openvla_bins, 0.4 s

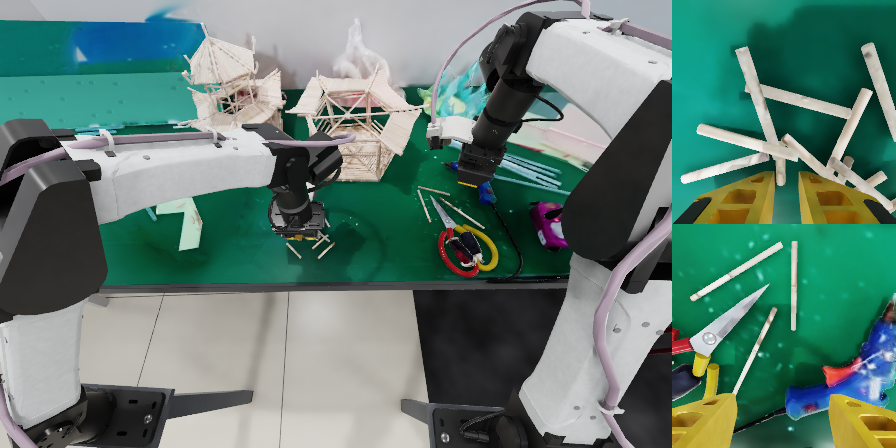R 260 -108 546, 1 47 88, 33 -83 44, 46. L -68 22 586, 5 49 87, 100 0 -5, 12. Camera 528, -3 -50 -86

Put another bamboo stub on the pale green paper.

127 127 128 128 128 128 127 128 128 128 129 127 129 5
